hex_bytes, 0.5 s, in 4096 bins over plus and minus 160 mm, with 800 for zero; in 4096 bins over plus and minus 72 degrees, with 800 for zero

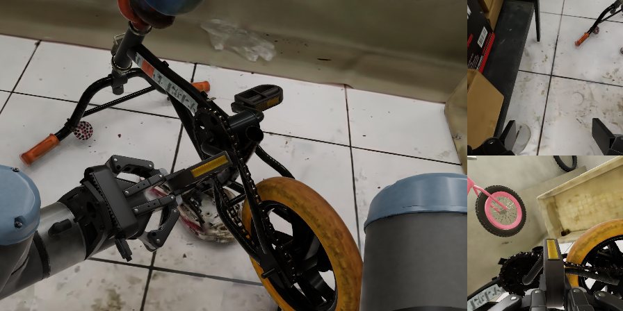R 9 585 472, 74 17 65, 54 42 -73, 20. L -431 484 325, -3 88 48, 100 -1 10, 87. Camera 907, 10 74 67, 99 -14 0

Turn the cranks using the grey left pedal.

8377A17F4800800800FFE800800800800800800012
